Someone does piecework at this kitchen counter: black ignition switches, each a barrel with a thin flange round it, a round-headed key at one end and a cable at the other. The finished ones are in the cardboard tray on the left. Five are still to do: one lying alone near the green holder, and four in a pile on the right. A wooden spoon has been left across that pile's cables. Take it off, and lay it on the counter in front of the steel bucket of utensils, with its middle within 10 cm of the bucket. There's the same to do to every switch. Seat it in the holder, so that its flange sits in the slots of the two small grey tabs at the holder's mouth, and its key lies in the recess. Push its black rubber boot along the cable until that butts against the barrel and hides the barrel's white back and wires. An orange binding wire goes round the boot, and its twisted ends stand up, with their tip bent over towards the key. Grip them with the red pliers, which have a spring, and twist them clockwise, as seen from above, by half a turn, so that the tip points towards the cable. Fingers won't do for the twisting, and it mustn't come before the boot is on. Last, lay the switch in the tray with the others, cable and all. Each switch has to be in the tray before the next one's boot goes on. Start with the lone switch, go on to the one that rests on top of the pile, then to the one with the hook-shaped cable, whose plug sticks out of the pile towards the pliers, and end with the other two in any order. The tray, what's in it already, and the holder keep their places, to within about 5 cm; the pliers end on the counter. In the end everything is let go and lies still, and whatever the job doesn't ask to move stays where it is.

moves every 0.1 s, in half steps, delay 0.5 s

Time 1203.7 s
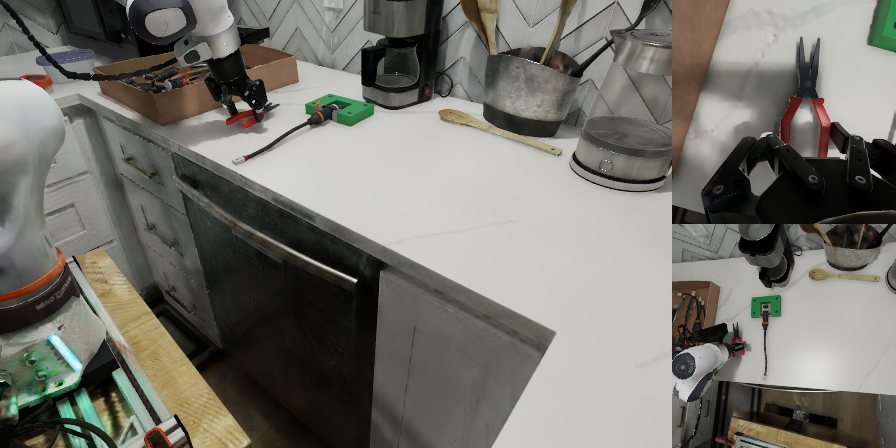C535 R449590495515595528591497458062e347499410

R528464532492444509500
R525464533492444507500
R524466534491442504500
R522466533489442503500
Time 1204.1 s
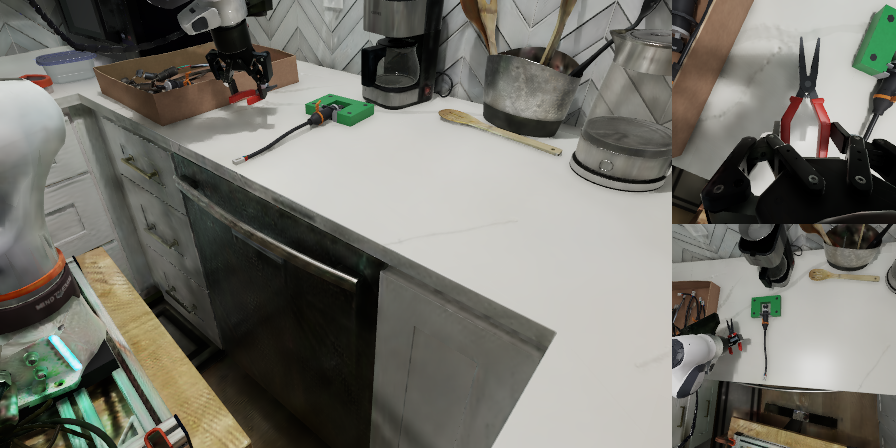C535 R454579495508597523598497479062e354494411

R521468532489442503500
R521468532488444500500
R522468531489444499500
R522470531488444498500
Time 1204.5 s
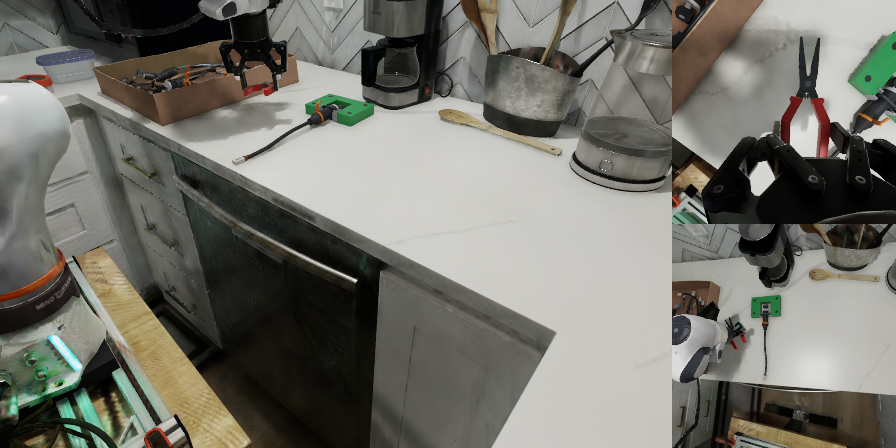C535 R459577496501598518600498503062e364490414

R521472528488442498500
R522474526489442496500e548504516
R522474526487444495500
R520476525490444494500
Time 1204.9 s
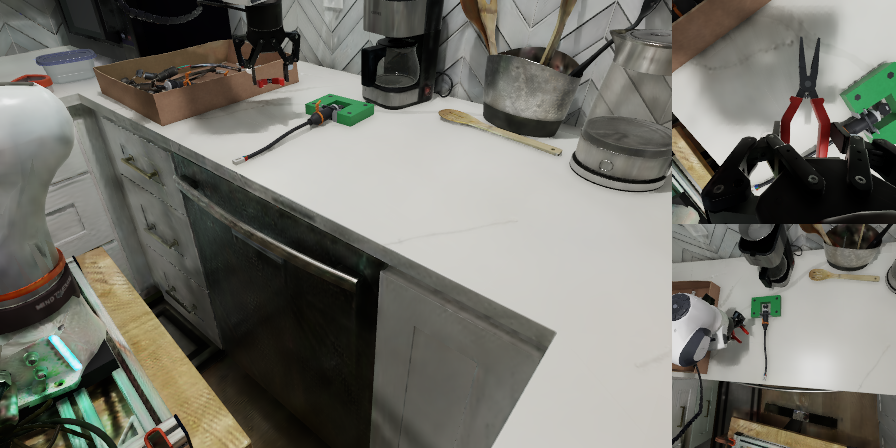C535 R464573498498599510595499530062e373490418

R517476526490444494500
R518480524490442494500
R518484524490442494500
R519490522491442495500
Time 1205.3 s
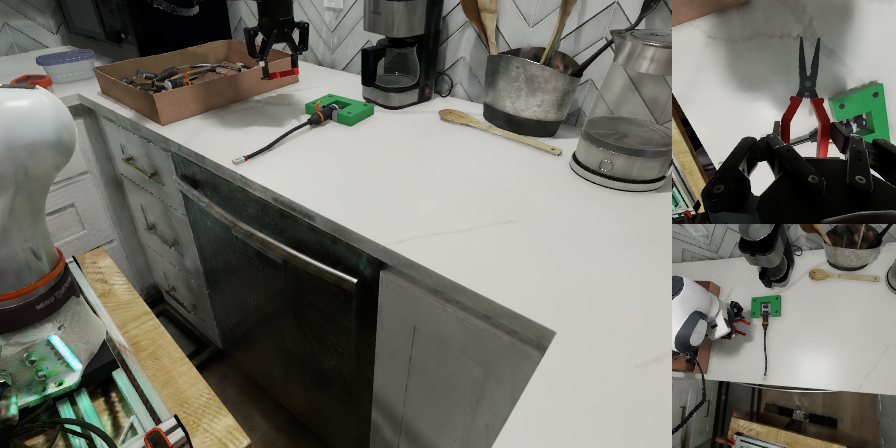C535 R470570500500600502583499555062e380491420

R519492522493442496500
R521498523494442494500
R523500524496440495500
R524502527498440496500e527496497
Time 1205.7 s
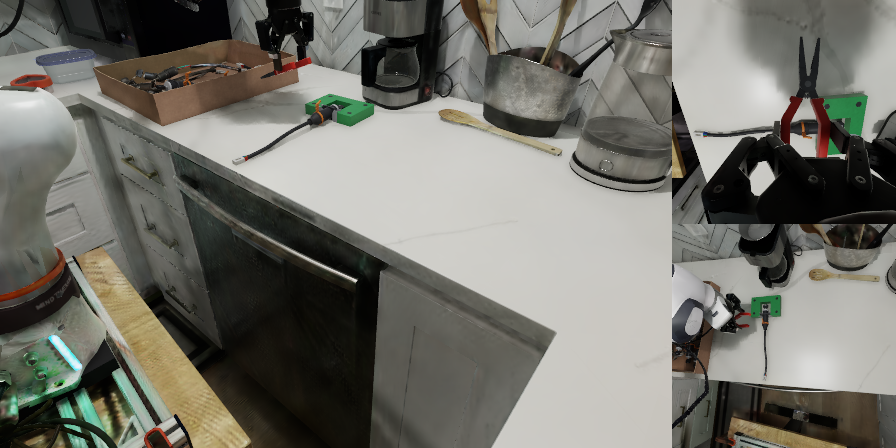C535 R476566503505600498562499578062e385492422

R524504527499440497500e530494496
R524504527501440498500
R524504527501440498500
R521504528501440498500
